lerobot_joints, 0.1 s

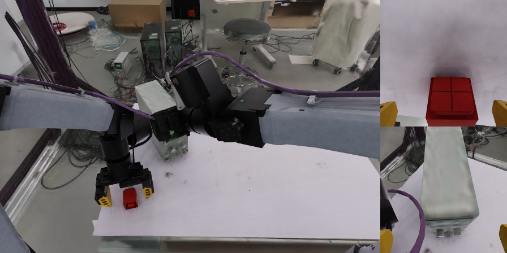R joints 53 92 70 -15 18 13, 322 29 200, 70 42 -57, 51 -86 0, 92. L joints -30 103 61 -62 12 -45, 196 157 24, -30 -6 -95, 28 -96 -3, 81. Camera -71 -9 552, 71 2 -70, 2 -100 0
{"right_j1.pos": 52.6, "right_j2.pos": 92.4, "right_j3.pos": 70.1, "right_j4.pos": -14.7, "right_j5.pos": 17.8, "right_j6.pos": 12.6, "right_grip.pos": 99, "left_j1.pos": -29.8, "left_j2.pos": 103.0, "left_j3.pos": 61.3, "left_j4.pos": -62.0, "left_j5.pos": 11.5, "left_j6.pos": -45.4, "left_grip.pos": 87}

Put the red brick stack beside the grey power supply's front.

{"right_j1.pos": 52.6, "right_j2.pos": 92.5, "right_j3.pos": 69.9, "right_j4.pos": -14.7, "right_j5.pos": 17.7, "right_j6.pos": 12.8, "right_grip.pos": 100, "left_j1.pos": -29.3, "left_j2.pos": 103.1, "left_j3.pos": 61.4, "left_j4.pos": -60.6, "left_j5.pos": 12.2, "left_j6.pos": -44.1, "left_grip.pos": 86}
